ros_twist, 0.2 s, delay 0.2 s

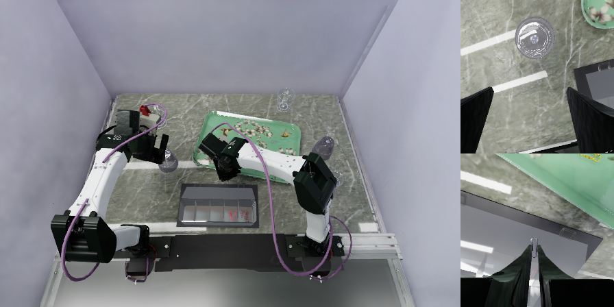R 239 8 82, 32 11 -94, 34 -94 1, 6. L 290 276 168, 54 -16 -83, -29 -96 -1, 86. Camera -178 6 948, 52 -1 -86, -1 -100 1

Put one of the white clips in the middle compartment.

right_twist: {linear: {x: -0.162, y: 0.047, z: 0.005}, angular: {x: -0.01, y: -0.01, z: -0.27}}
right_gripper: {position: 0.001}
left_twist: {linear: {x: 0.000, y: 0.000, z: 0.000}, angular: {x: 0.00, y: 0.00, z: 0.00}}
left_gripper: {position: 0.086}
